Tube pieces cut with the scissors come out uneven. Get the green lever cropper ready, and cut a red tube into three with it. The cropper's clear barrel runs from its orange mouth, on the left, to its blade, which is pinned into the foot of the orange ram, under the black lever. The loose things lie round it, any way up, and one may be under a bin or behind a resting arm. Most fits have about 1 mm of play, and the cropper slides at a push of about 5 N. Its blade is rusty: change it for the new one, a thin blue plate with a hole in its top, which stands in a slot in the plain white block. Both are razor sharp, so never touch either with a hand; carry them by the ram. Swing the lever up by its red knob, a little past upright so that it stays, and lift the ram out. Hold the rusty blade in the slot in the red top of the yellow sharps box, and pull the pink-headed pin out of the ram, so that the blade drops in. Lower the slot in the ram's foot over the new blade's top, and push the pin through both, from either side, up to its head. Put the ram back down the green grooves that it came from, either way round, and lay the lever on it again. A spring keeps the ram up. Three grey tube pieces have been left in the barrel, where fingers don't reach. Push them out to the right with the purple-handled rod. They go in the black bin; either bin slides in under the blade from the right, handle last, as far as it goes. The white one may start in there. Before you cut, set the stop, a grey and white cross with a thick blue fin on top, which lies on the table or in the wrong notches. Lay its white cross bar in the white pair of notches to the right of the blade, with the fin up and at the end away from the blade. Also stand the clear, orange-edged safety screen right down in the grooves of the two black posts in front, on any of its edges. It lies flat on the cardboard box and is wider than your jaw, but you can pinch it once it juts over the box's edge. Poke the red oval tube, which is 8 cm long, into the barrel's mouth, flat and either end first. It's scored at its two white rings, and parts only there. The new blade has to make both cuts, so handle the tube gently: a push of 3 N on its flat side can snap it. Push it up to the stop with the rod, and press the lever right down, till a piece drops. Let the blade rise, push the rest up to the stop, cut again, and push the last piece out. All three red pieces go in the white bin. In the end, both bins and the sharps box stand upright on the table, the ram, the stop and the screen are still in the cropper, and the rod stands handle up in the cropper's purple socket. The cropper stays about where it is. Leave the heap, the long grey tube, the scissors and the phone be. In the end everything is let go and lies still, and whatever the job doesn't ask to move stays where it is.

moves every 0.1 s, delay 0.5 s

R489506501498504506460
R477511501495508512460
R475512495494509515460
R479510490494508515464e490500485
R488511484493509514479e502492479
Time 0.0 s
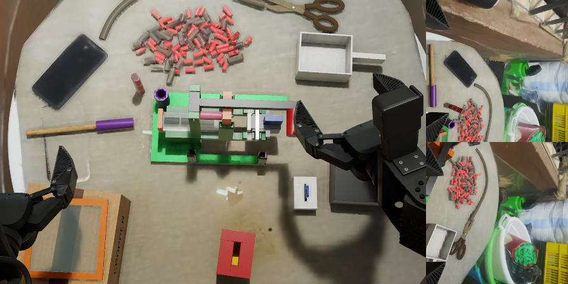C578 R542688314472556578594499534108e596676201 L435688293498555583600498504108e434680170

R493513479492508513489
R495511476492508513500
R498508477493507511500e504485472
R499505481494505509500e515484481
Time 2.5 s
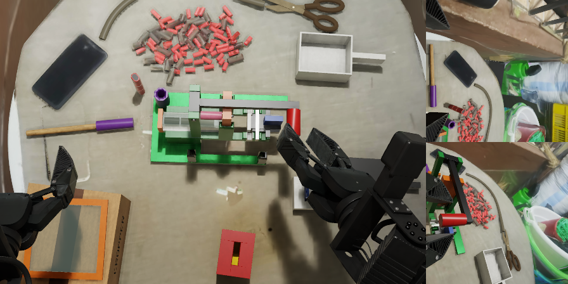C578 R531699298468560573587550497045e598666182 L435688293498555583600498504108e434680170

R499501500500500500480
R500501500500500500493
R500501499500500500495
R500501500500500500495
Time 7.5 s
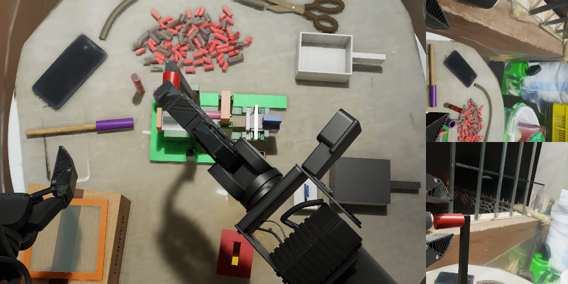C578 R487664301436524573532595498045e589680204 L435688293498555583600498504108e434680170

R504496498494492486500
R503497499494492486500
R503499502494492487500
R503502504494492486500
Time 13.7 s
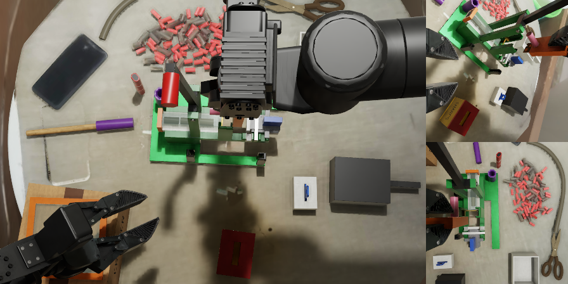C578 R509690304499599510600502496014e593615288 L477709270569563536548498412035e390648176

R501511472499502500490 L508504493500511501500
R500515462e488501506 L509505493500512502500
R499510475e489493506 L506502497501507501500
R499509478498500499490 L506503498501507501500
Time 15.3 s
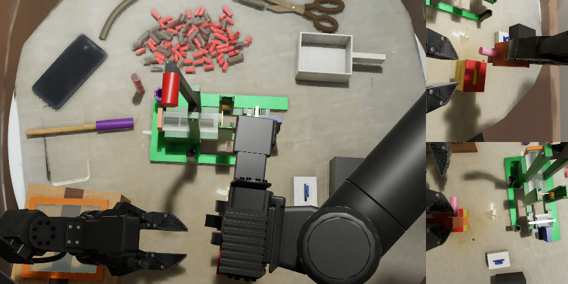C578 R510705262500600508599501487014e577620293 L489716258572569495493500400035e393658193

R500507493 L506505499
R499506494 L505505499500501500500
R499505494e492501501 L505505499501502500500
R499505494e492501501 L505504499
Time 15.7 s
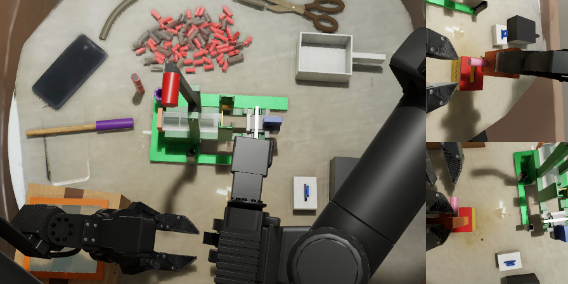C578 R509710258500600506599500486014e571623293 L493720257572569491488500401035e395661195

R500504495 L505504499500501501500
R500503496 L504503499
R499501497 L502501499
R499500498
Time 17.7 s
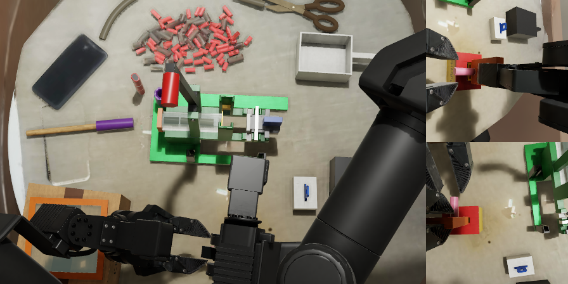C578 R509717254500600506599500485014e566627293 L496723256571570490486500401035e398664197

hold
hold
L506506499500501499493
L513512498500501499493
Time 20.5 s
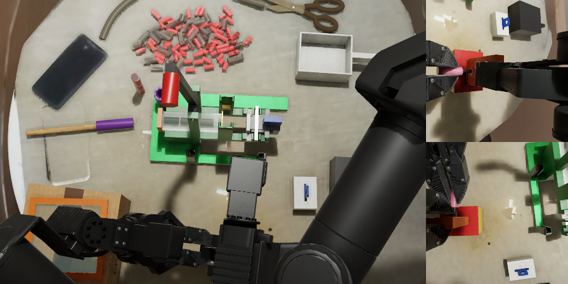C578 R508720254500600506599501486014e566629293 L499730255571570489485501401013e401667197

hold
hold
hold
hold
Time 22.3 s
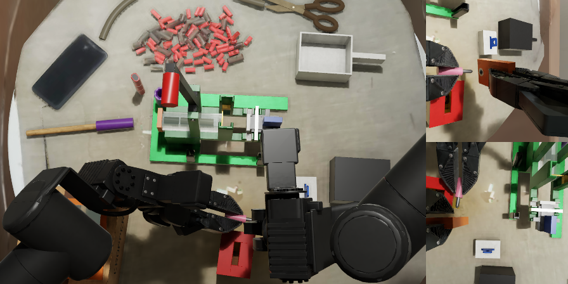C578 R524717266500599512600499504014e586612291 L511728268573567484486492401013e413675211

R510508510498502501490e515503491 L512512507502498500490
R509509508498503500490 L511513505
R507508505498502500490 L510510502501499500490
R505507504498502500490 L508507503
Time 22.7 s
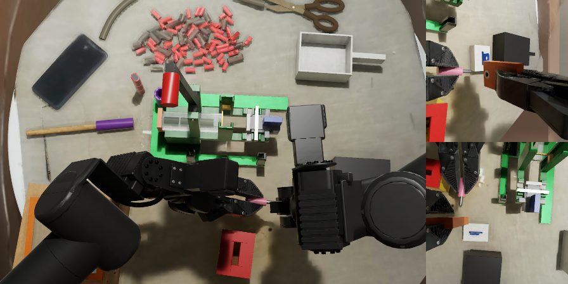C578 R533717273501599511600499505014e599607285 L519731275573568492492496400013e420678214

R504505504 L507506502501499500490
R503504503 L506505502
R503504503499501500490 L505505501
R503504503 L505505502501499500490
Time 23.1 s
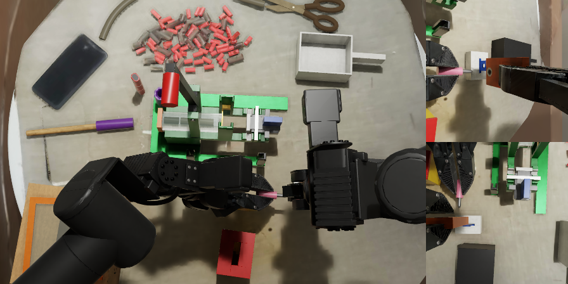C578 R537720277500600508600499502014e605607282 L524736278573568495495498400013e424679216

R503504503499501500490 L506505503
R502503502 L505503501
R501502501 L503501500
hold
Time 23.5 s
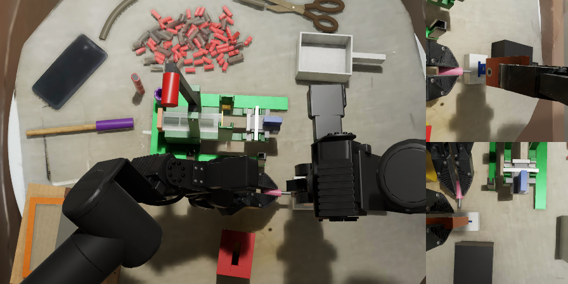C578 R539722279501600507600499500014e606607281 L526738279573568497497499400013e426680216

hold
hold
hold
hold
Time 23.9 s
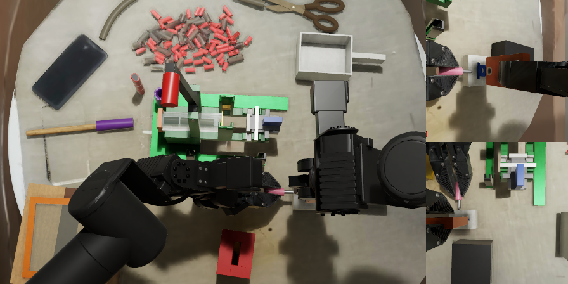C578 R540723280501600506600499499014e606607281 L527740280573568498498499400013e427681216

hold
R500502500
R499504501
R499506501
R499508500
R500508500
R500507500
R500506501
R499506500
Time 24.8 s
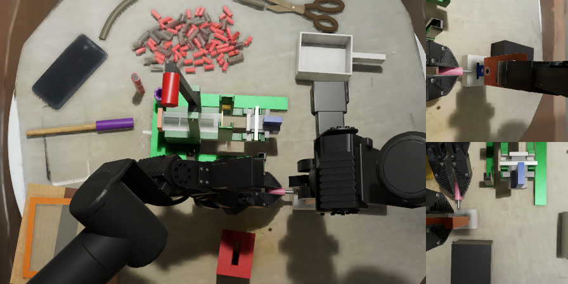C578 R540724280501600505600499499014e606608281 L527740280573568498498500400013e428681216

R499506500
R500506500
R500504501e502504499
hold
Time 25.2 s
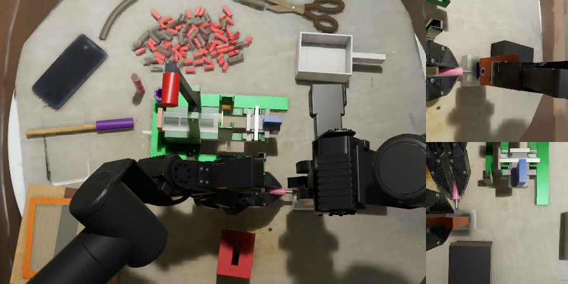C578 R540727280501600505600499499014e605609282 L527740280573568498498500400013e428681216

hold
hold
hold
hold
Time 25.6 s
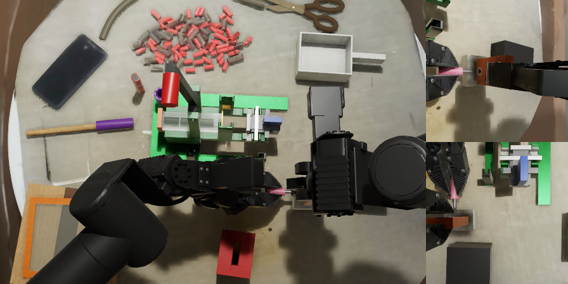C578 R540729280501600505600499499014e604611282 L527740280573568498497500400013e428681216

hold
L505500500
L510500500500499499490
L509500499
L506501498
L506502498
L506502498
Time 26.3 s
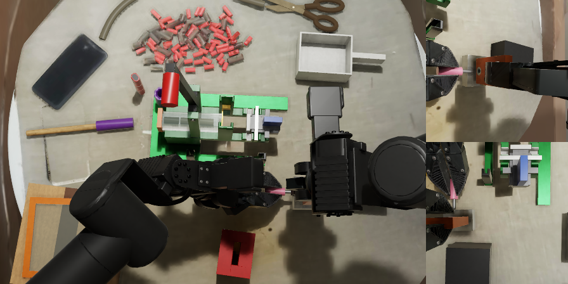C578 R540730280501600505600499499014e604612282 L528740280573568498497500400013e428681216

L507501498
L507500499
L506500499
L506500499
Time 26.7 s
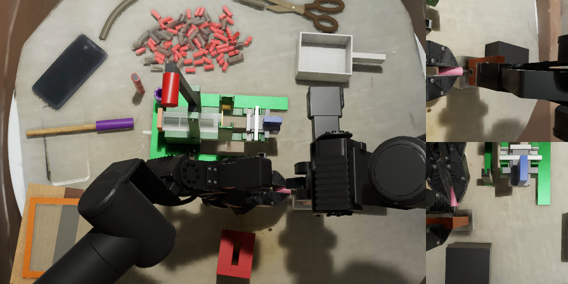C578 R540730280501600505600499499014e604612282 L531740280573568499498500400013e430681217

L507500499
L506500499e500498506
L503500499e498498506
hold
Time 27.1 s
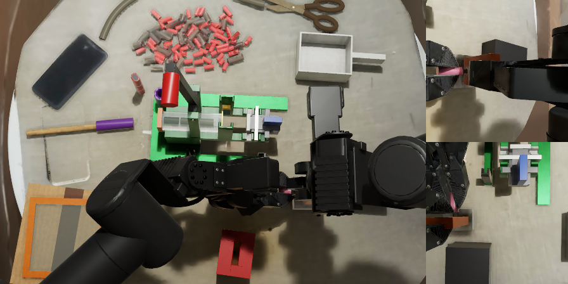C578 R540730280501600505600499499014e604612282 L534740280573568499498500400013e432682217

hold
hold
L500500500500500500519
L500500500500500500519
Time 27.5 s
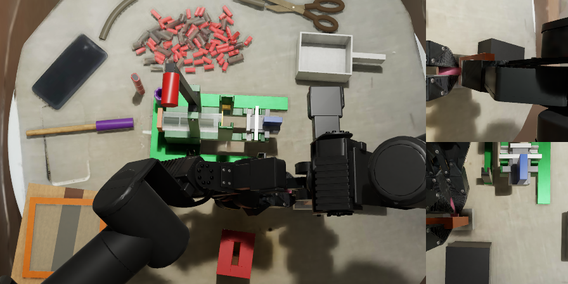C578 R540730280501600505600499499014e604612282 L536740280573568499498500400013e432682218

L490489499500499500515
L479478499500498499506
L473474499
L481484499
R501496500 L485481496501495498500
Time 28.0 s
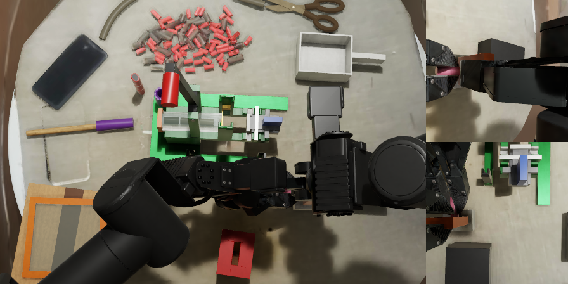C578 R540730280501600505600499499014e604612282 L536740280573568499498500400019e431681219

R501492500 L484475492502492496500
R500491500 L482471490502491495500
R500494500 L487481493501494497500
R497480501500502499490 L483473490501492495500
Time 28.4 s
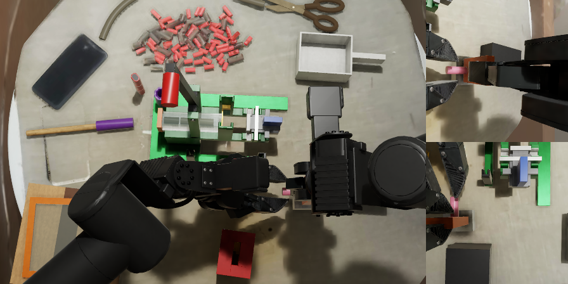C578 R540730280501600505600499499014e604611282 L529732280574567500500500400030e425680216

R495465502500503497490 L475459487502487492500
R482461510501506492490 L470452485503485490500
R474465513501508488490e461500523 L470452485503485490500e478480445
R463466520502504492490e462504521 L469453487502486489500e481476445
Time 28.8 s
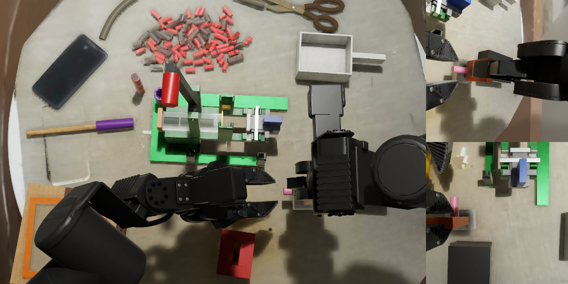C578 R540727280501600505600499499014e605610282 L523722277577563510510503401030e419679206

R461468523501503496490 L468454487502486489500
R462468530501501501490 L466455489502485489500
R463468534501498506490e493499503 L467455488501486489500
R471472532501498507490e501504500 L479477492500492494500
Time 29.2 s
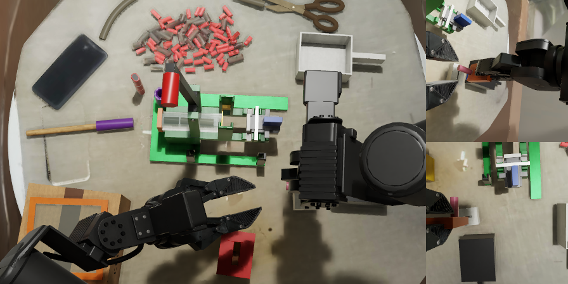C578 R537715281512599504599488491014e601606284 L514705273581553526528505404030e412674189

R476479527500499507490 L492497497
R479482523500498506490 L498502499
R477482525500498507490 Le494495502
R477483524500497507490e497507502 Le493495502
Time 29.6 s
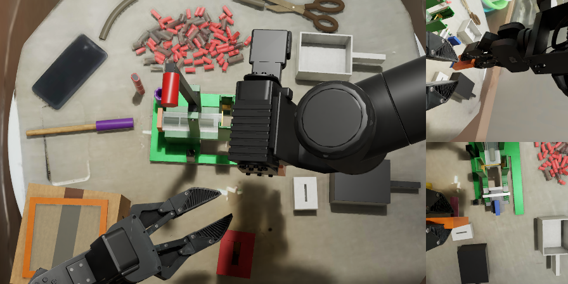C578 R523702291517599504598484489014e589605290 L502684269582536545547502412030e408665168

R481485522501498506490e497510502 L499502499
R487493512500499504490
R494505506
R496513502
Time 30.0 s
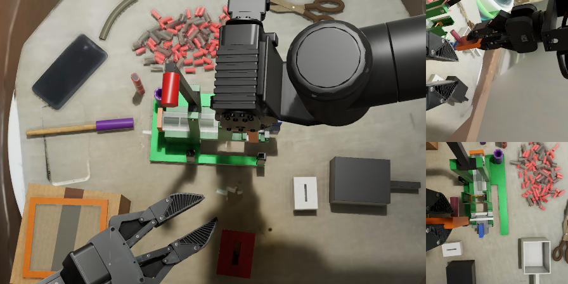C578 R512692302506600504600494493014e589606290 L498680267581533549552500414030e408660160

R498515499
R498513499e498515501
R498510500e499515500 Le494496503
R497509499 Le493496503
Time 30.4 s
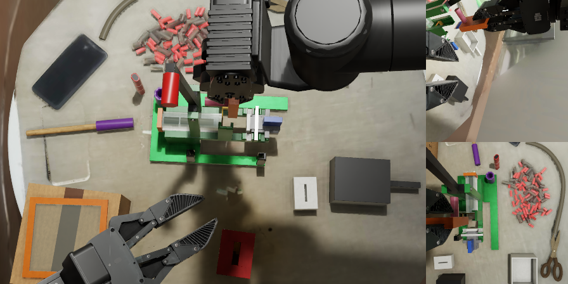C578 R506689309500600506600500495014e588608290 L498680267581534548551500414030e407660161

R498507499
R497506499
R498507500
R498507500
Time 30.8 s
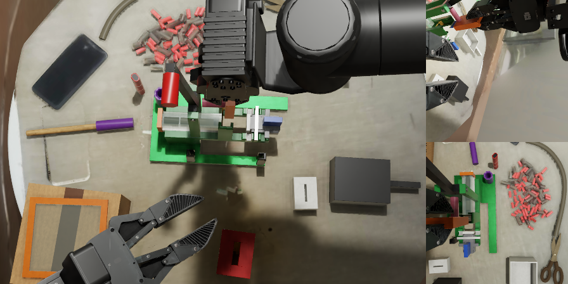C578 R506694309500600506600500495014e587611291 L498680267581534548552500414030e407659161

R499504500
hold
hold
hold
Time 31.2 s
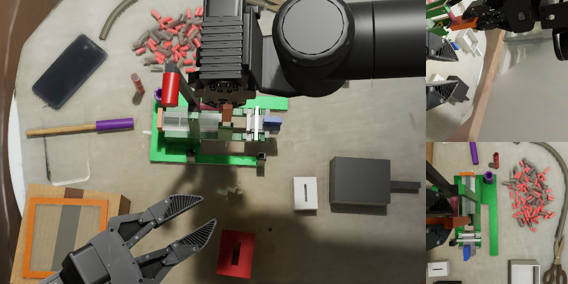C578 R505696309500600505600500495014e586613291 L498680267581534548551500414030e405658162

hold
R500502499
R501503499
R501504499
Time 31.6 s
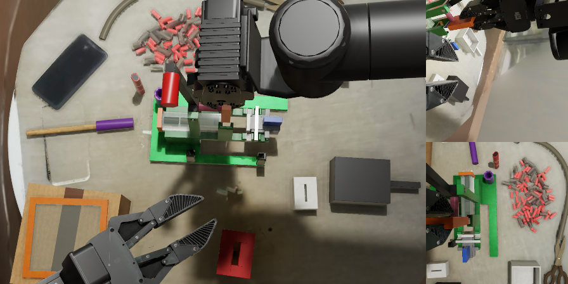C578 R505698309500600505600500495014e585614291 L498680267581534548551500414030e405658162

R501503499
R501506499
R501510500
R501515499
R501516499e500514499
R500512500e501512499
R500509499
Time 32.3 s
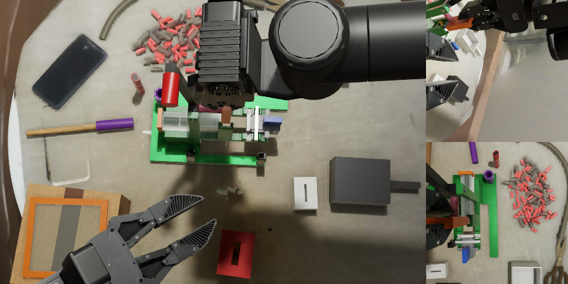C578 R505699309500600505600500495014e585615291 L498680267581534548551500414030e405659162

R500508500
R500508500
R500508499
R500507499
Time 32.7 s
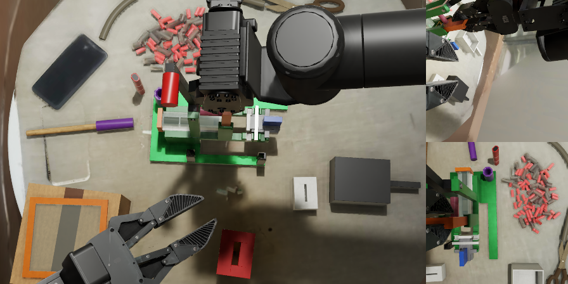C578 R505704309500600506600500495014e585618291 L498680267581534548551500414030e405659162

R500506499
R500506500
R500505500
R500503500
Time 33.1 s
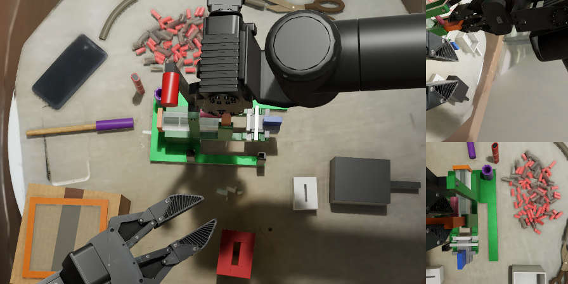C578 R505708309500600505600500495014e585620291 L498680267581534548551500414030e405659162

hold
hold
hold
R500500500500500500514
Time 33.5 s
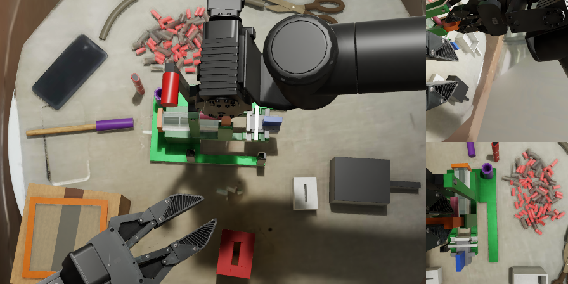C578 R505710308500600505600500495014e584621291 L498680267581534548551500414030e405659162

R500500500500500500510
R500500500500500500507
hold
hold
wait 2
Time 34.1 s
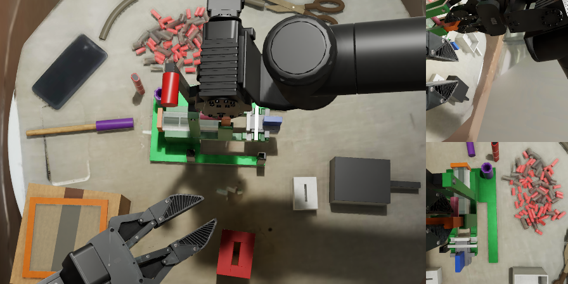C578 R505710309500600505600500495018e584621291 L498680267581534548551500414030e405659162

R501485500
R502470500
R501468502
R510474495501496499507
R520476487501492496507
R521478487501493495506
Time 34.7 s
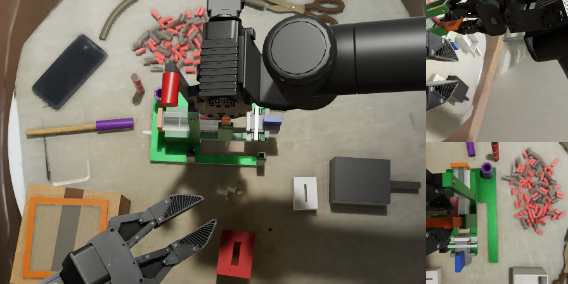C578 R505709308501600505600499495022e585620291 L498680267581534548551500414030e405659162

R521481486501492495500 Le494496503
R524483483501490494500 Le494496503
R525484482501490494500
R525486481502489494500
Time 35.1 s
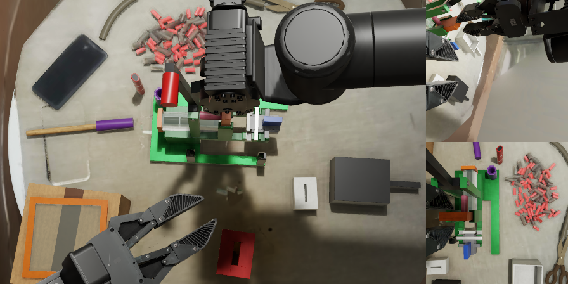C578 R508699306502600505600498499025e588616290 L498680267581534548551500414030e405658162

R527487479502489493500e512478493
R524489480502490494500e509475494
R524491481503490493500
R525494477503489493500
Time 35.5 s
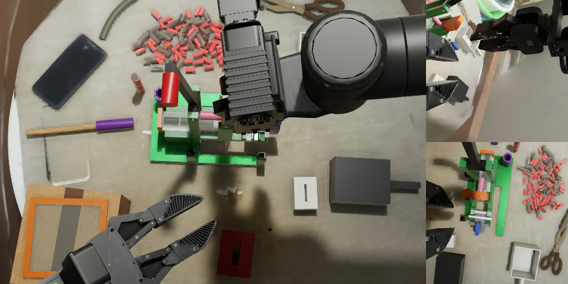C578 R517691300510599508599489512029e593611288 L498680267581534548551500414030e404658163

R521497478502490494500 Le494496504
R519502476503491494500e499483498 Le493495504
R519506473504490493500e492481501
R518506473503489493500
